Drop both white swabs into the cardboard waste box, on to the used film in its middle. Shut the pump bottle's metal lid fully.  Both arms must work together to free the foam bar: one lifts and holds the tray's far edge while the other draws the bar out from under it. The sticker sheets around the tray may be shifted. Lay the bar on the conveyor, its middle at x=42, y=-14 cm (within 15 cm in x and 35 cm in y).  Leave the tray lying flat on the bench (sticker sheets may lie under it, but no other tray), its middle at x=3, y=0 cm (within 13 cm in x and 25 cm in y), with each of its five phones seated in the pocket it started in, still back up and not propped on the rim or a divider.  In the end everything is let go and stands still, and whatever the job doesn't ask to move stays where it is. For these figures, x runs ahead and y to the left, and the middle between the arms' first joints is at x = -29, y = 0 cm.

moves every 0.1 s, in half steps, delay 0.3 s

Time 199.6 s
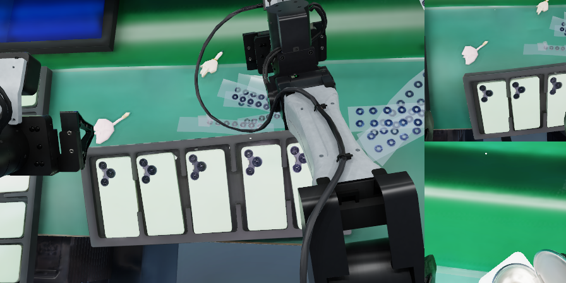C572 R508665349493564576600500509091 L433615289503589546600499496098

R480468482
R480474482
R480478482
R482486484
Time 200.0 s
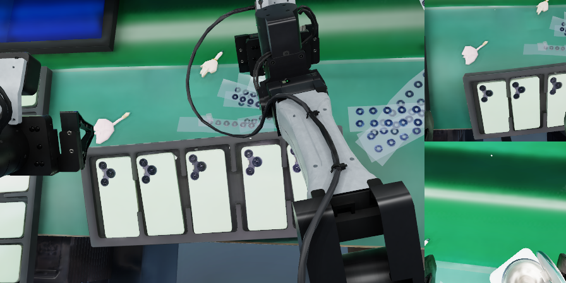C572 R505663347493564577600500509091 L433615289503589546600499496098

R485490489507500503500
R490496490
R493502490
R497506492
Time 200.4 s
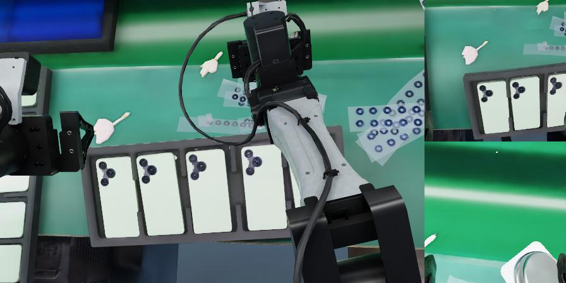C572 R502664345494563577600499508091 L433615289503589546600499496098

R499514491
R500514490
R500514490
R500512490494500502500
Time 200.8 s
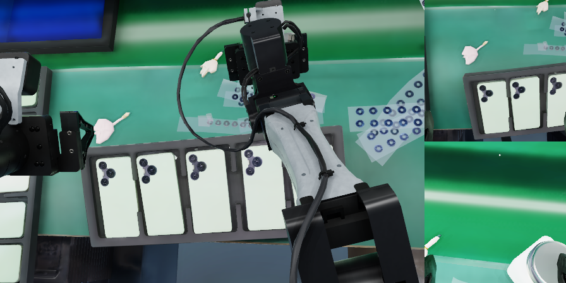C572 R501665345493560580600499509091 L433615289503589546600499496098

R500514490494500502500
R500512490494500502500
R500512490494500502500
R500512490494498502500
R500512490494498502500
R500512490
R501508494
R501508494
R501508497
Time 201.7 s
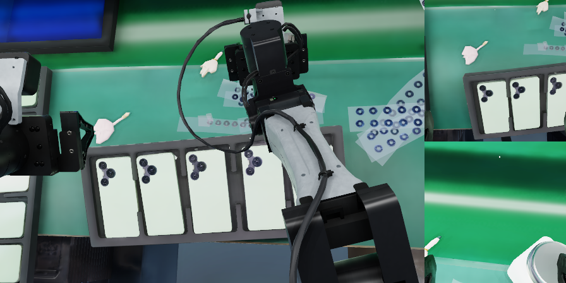C572 R502665345494560580600500508091 L433615289503589546600499496098

R501508497
R501508497
R499494498
R499482498
R497462502498500501500
R493442507
